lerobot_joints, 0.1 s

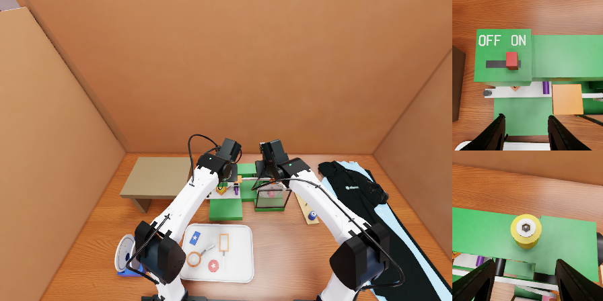R joints 25 103 98 -43 9 11, 452 -73 263, 67 12 -73, 18 -98 0, 51. L joints -26 103 104 -62 -14 -23, 409 92 266, 54 0 -84, 1 -100 1, 36. Camera -41 52 863, 70 5 -71, 3 -100 -3
{"right_j1.pos": 25.5, "right_j2.pos": 103.1, "right_j3.pos": 97.8, "right_j4.pos": -43.4, "right_j5.pos": 9.4, "right_j6.pos": 10.7, "right_grip.pos": 56, "left_j1.pos": -26.4, "left_j2.pos": 102.7, "left_j3.pos": 103.6, "left_j4.pos": -61.6, "left_j5.pos": -13.9, "left_j6.pos": -23.3, "left_grip.pos": 40}

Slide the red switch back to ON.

{"right_j1.pos": 25.5, "right_j2.pos": 103.1, "right_j3.pos": 97.8, "right_j4.pos": -43.4, "right_j5.pos": 9.4, "right_j6.pos": 10.7, "right_grip.pos": 57, "left_j1.pos": -26.8, "left_j2.pos": 98.5, "left_j3.pos": 101.0, "left_j4.pos": -61.6, "left_j5.pos": -16.1, "left_j6.pos": -24.3, "left_grip.pos": 40}
